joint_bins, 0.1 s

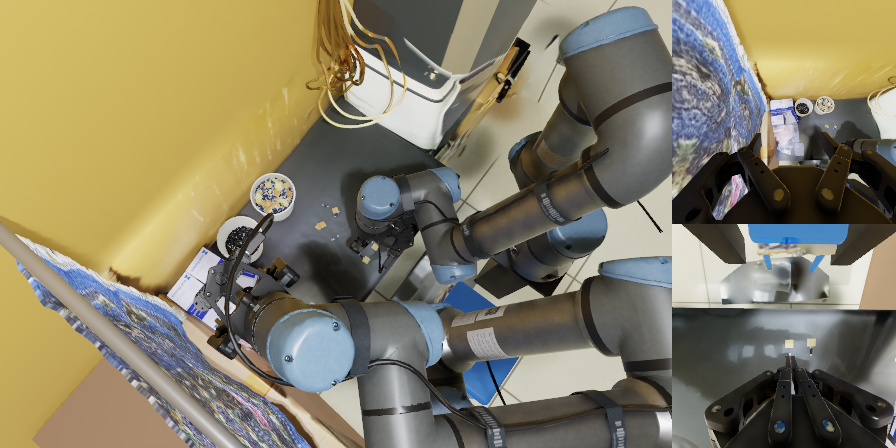R joints -37 -98 -138 -34 90 -130, 335 -11 34, 0 0 -100, -3 100 0, 3. L joints -46 -54 -110 -84 70 40, 377 288 470, 50 1 -87, 0 -100 -1, 88. Camera 194 294 1255, 18 -22 -96, -79 -62 0

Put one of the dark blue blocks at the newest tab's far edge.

128 125 127 132 128 128 1 128 128 128 128 128 128 255
